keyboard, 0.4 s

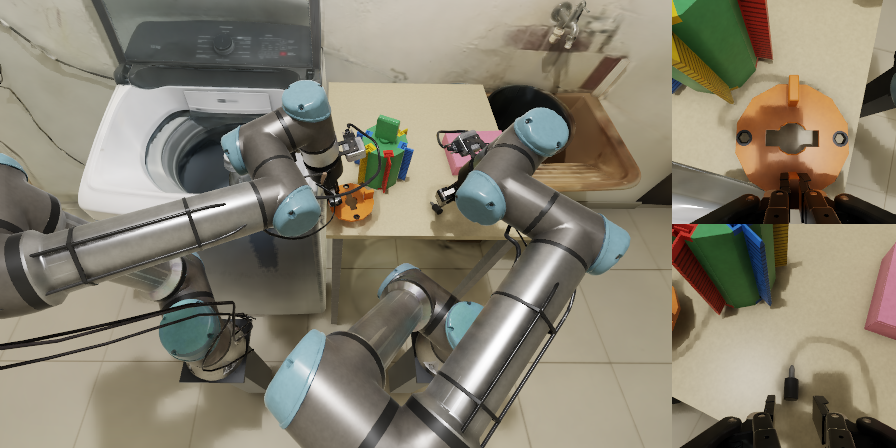R 279 652 470, -12 95 27, 91 0 41, 37. L 7 673 479, 17 99 4, 26 0 -97, 10. Camera 1611, 1 85 52, 100 -2 0

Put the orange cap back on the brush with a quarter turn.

R> x1 L> a48 r97 w11 q5 x10
